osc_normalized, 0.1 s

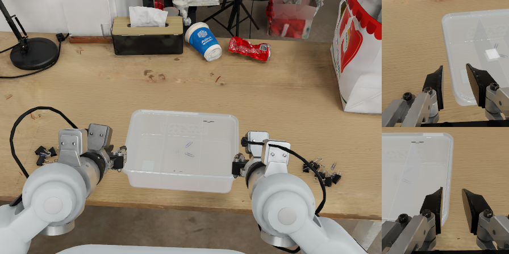R 558 -127 140, 76 8 -64, 5 -100 -6, 25. L 567 160 138, 77 -13 -63, -12 -99 7, 27. Camera 8 -15 865, 66 1 -75, 4 -100 1

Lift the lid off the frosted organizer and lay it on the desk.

[0.037, 0.018, -0.005, 0.014, 0.030, 0.012, 0.50, 0.039, -0.004, -0.007, 0.001, 0.042, -0.009, 0.49]
